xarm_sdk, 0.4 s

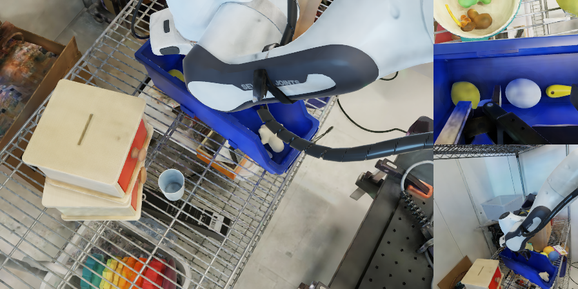R 708 -74 105, -2 -17 -99, -100 8 0, 78. Camera 453 290 823, 23 -32 -92, -81 -58 0
arm.set_servo_cartesian([708.3, -73.6, 104.5, 179.8, -9.6, -94.7])
arm.set_gripper_position(751)

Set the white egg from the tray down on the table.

arm.set_servo_cartesian([712.0, -69.8, 96.3, 179.7, -5.3, -96.5])
